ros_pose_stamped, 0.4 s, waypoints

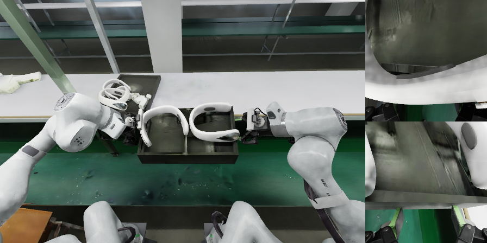R 383 -304 537, 43 61 -67, 89 -14 44, 79. L 375 144 515, 29 -43 -86, -96 -8 -28, 79. Camera -46 -66 1078, 66 2 -75, 1 -100 -2
right_pose: {position: {x: 0.3831, y: -0.3040, z: 0.5369}, orientation: {x: -0.641, y: -0.651, z: -0.401, w: 0.065}}
right_gripper: {position: 0.0793}
left_pose: {position: {x: 0.3752, y: 0.1436, z: 0.5148}, orientation: {x: 0.687, y: -0.675, z: 0.264, w: 0.053}}
left_gripper: {position: 0.0785}

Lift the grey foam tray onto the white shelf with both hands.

right_pose: {position: {x: 0.3755, y: -0.2859, z: 0.5509}, orientation: {x: -0.619, y: -0.667, z: -0.402, w: 0.103}}
right_gripper: {position: 0.0784}
left_pose: {position: {x: 0.3764, y: 0.0925, z: 0.5465}, orientation: {x: 0.677, y: -0.674, z: 0.288, w: 0.058}}
left_gripper: {position: 0.0790}
